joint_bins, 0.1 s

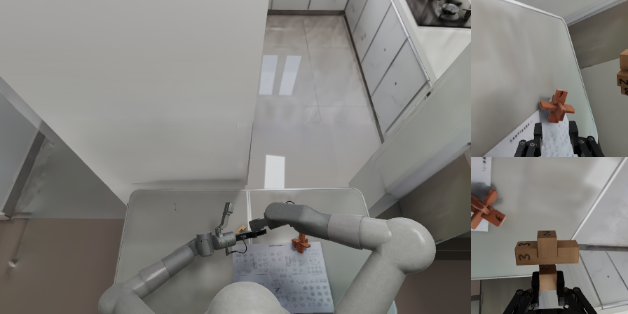R joints 121 31 -132 -113 24 56 55, 416 -202 237, 29 -33 -90, 93 33 18, 17. L joints -33 36 71 -96 -108 19 3, 376 -86 130, 27 -88 -39, -23 -46 86, 32. Camera 79 29 1342, 48 -1 -88, -2 -100 0

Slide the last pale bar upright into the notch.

128 120 128 122 124 128 125 10 113 128 134 128 133 150 144 116
